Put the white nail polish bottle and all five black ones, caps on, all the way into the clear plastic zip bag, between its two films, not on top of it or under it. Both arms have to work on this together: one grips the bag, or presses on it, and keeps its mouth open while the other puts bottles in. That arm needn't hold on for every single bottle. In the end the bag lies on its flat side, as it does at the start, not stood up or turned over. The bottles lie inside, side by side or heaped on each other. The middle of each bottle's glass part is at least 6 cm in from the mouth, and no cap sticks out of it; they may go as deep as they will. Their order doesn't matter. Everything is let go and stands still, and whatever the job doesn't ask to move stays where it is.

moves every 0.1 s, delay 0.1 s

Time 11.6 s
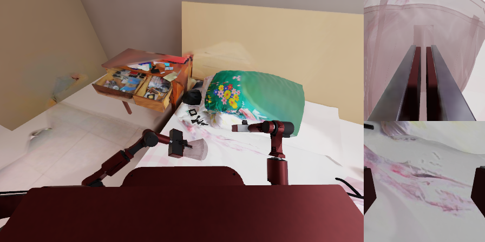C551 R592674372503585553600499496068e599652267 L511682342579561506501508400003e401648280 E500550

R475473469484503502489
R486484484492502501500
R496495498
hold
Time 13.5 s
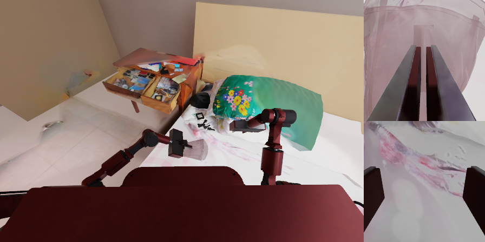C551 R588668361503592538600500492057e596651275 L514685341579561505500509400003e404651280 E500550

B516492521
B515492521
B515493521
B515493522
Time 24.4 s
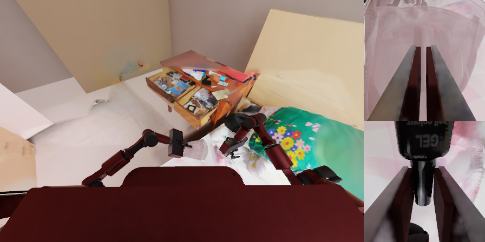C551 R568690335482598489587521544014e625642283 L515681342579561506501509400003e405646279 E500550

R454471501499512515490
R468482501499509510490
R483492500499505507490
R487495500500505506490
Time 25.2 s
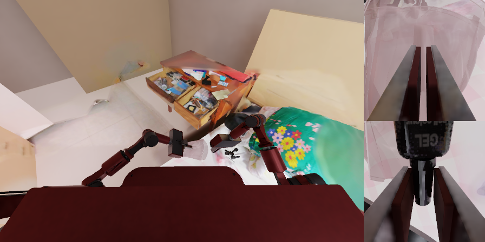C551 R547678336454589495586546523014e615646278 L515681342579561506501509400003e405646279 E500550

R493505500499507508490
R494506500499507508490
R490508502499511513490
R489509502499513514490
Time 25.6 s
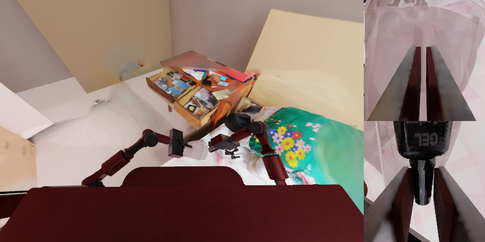C551 R543680337440580501580560510014e615649269 L515681342579561506501509400003e405646279 E500550

R489509501498512514490
R490510500498509510490
R490510500499506507490
R489510501500503504490
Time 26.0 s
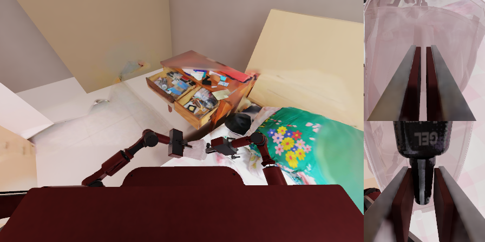C551 R539684337428569509569573497014e612653258 L515681342579561506501509400003e405646279 E500550

R489509501
R490509502
R490509502
R490509502
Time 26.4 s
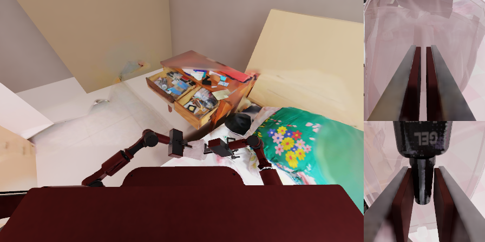C551 R534687338426566511566575495014e609654256 L515681342579561506501509400003e405646279 E500550

R490509501
R489509501
R490509502
R494506501500500500514
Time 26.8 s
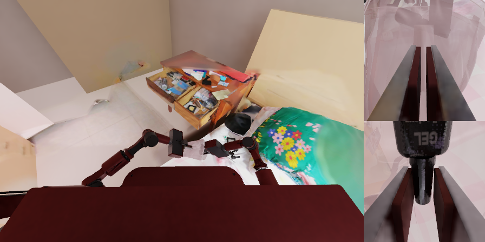C551 R530691338426566511566575495014e606654256 L515681342579561506501509400003e405646279 E500550

R498502500500500500513
hold
hold
hold
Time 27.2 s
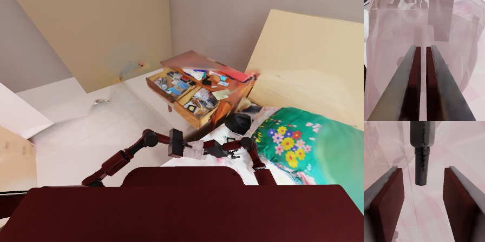C551 R529692339426566511566575495028e605654256 L515681342579561506501508400003e405646279 E500550

hold
R515486498
R530473495500501499500
R536470495499504497508
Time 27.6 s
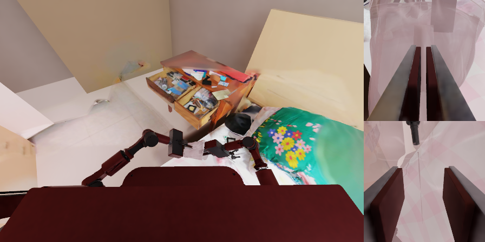C551 R532689338426567511567574495028e608654256 L515681342579561506501508400003e405646279 E500550

R536468495498506495508
R539467494497509492522
R540466495496512490520e524494505
R523481497498507494500e516496505
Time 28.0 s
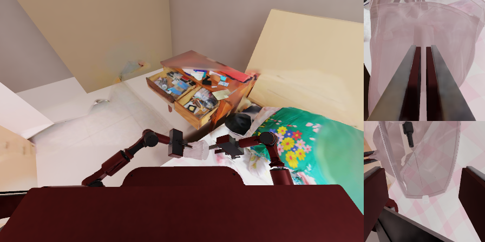C551 R548674335434573516572568484053e616653255 L515681342579561506501508400003e405646279 E500550

R506495499
hold
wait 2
R503506503498502499500e501500502
R512523512494508494500e504498507
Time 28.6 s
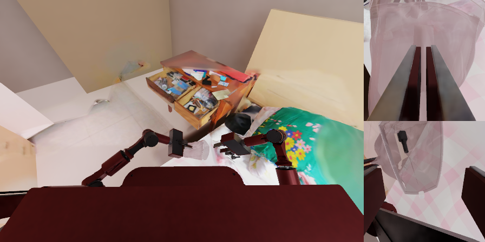C551 R553671336437576518573565480055e621651257 L515681342579561506501508400003e405646279 E500550

R525542521489516488500e508496514
R540556527487522483500e511493519
R555562530487525480500e513492521
R567562529489527477500e513490523
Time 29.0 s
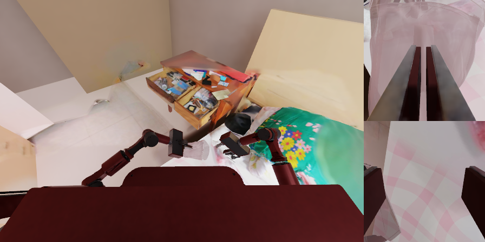C551 R566691345459589518575544450055e624650263 L515681342579561506501508400003e405646279 E500550

R574554525492526476500e514490521
R572541521496523478500e513490518
R562528517499518482500e510492514
R540515510500510489500e506495508
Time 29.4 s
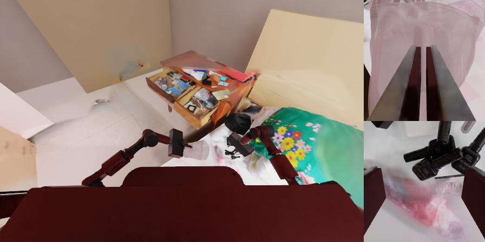C551 R595712355497599516560515421055e629646271 L515681342579561506501508400003e405646279 E500550

R515505504500504496500e503498503
R503501501
hold
hold
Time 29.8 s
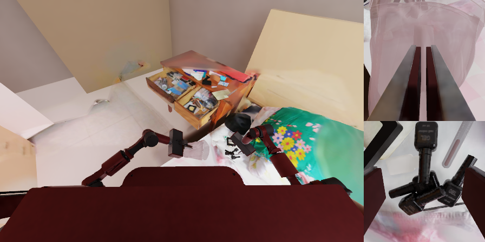C551 R602715357505599516556511418055e630644273 L515681342579561506501508400003e405646279 E500550

hold
R499505501500500500487
R499511502500500500487
R500513502500501500483
R499512502500501500486
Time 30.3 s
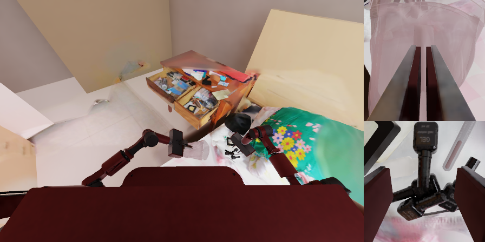C551 R603718358505599516555511417040e629645273 L515681342579561506501508400003e405646279 E500550

R499512501500500500495
R500513501
R500513500
R499512500
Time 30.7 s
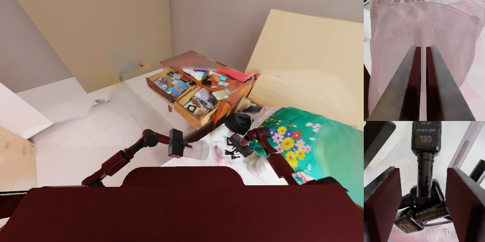C551 R602723358505598517555511417031e628645273 L515681342579561506501508400003e405646279 E500550

R500512500
R500511500
R500506500500500500469
R500501500500500500469
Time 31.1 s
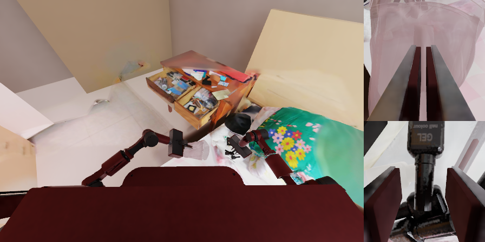C551 R602727359505598517555511417023e627645273 L515681342579561506501508400003e405646279 E500550

R500500500500500500487
R500500500500500500487
R500500500500500500487
R500484500
R500468500
R500463500
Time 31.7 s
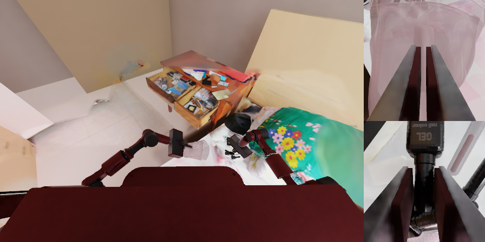C551 R602724358506599516556510418014e627645273 L515681342579561506501508400003e405646279 E500550

R501463500
R501479501
R500496501
hold
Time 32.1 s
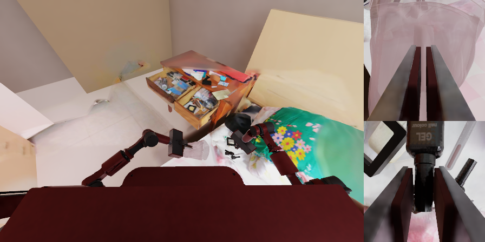C551 R603712359506598517555511417014e630644274 L515681342579561506501508400003e405646279 E500550

hold
R481487492502495504490
R462474485504489509490
R457472482504487510490
R457472482504488509490
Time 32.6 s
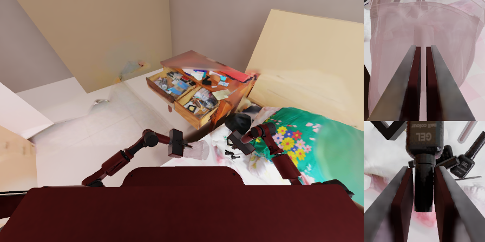C551 R592705354496598520563519424014e631645271 L515681342579561506501508400003e405646279 E500550

R456471482504487509490
R456471483504487510490
R456471483505488510490
R456471482505488510490
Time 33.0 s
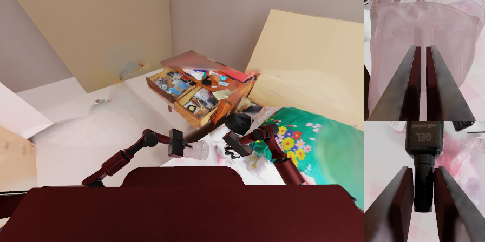C551 R573692347478594524572533439014e631647267 L515681342579561506501508400003e405646279 E500550

R457472482504487510490
R456471482504487510490
R470481489504491507490
R483492494503494504490
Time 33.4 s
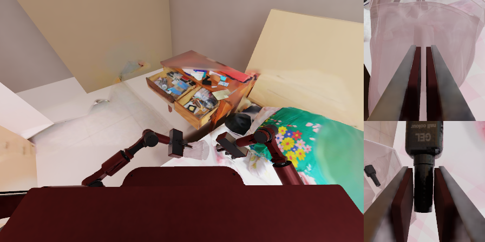C551 R555680339460588524576547455014e628648265 L515681342579561506501508400003e405646279 E500550

R488495496502495504490
R488494496502494504490
R489496496501495504490
R489501499502492506490
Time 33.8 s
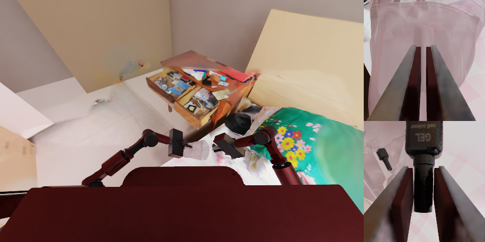C551 R550677337453585523577553463014e628648264 L515681342579561506501508400003e405646279 E500550

R488505500504488509490
R488508500505488510490
R489509501504488510490
R490509501504488509490
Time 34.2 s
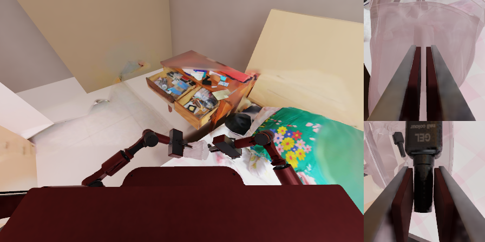C551 R544679337438576519574565480014e629649261 L515681342579561506501508400003e405646279 E500550

R490509501504489509490
R490509501502492507490
R489508501501494505490
R489509502501497503490
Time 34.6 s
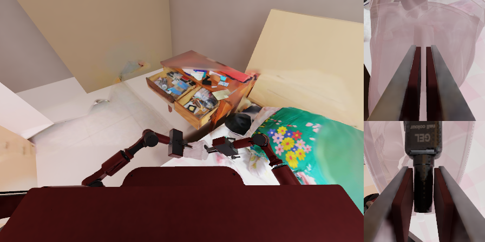C551 R540683338428568512568573494014e629649261 L515681342579561506501508400003e405646279 E500550

R490509502
R490509501
R490509501
R489509502
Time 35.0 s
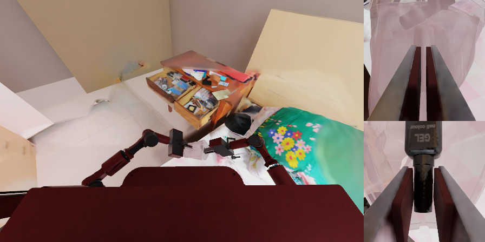C551 R536686338426566511566575495014e626650261 L515681342579561506501508400003e405646279 E500550

R489509502
R489509501
R490509501
R494505501500500500514
